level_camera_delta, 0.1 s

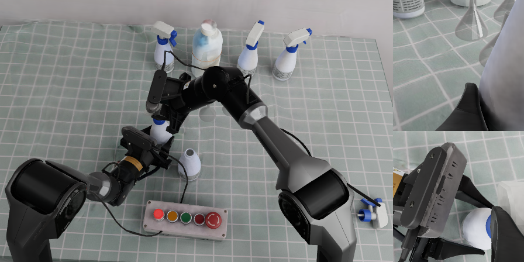R -65 685 391, -63 77 14, 20 -1 98, 26. L -70 818 390, 46 34 82, 87 0 -49, 56. Camera 861, 3 90 44, 100 -3 0

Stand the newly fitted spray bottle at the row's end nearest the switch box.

R500509499499499500488 L500500500500500500491
